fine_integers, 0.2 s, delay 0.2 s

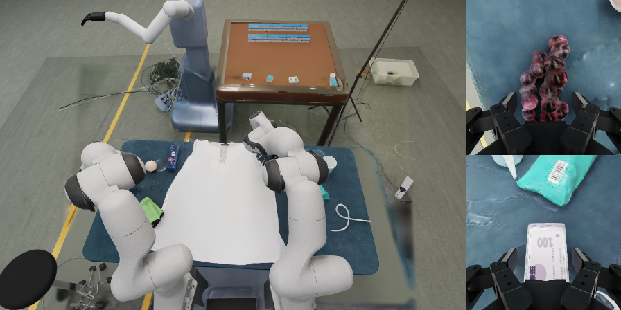R 627 -254 26, -30 -50 -81, -85 52 0, 71. L 481 610 28, 0 0 -100, -26 -97 0, 72. Camera -118 -31 1212, 55 4 -83, 3 -100 -2
62726,-25413,2643,12586,-22402,4022,7138,48080,61029,2789,31108,-4130,-68,7237

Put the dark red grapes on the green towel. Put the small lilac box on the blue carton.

62574,-25367,2963,12533,-22502,3949,1130,48199,61005,2689,31130,-4143,-45,1804
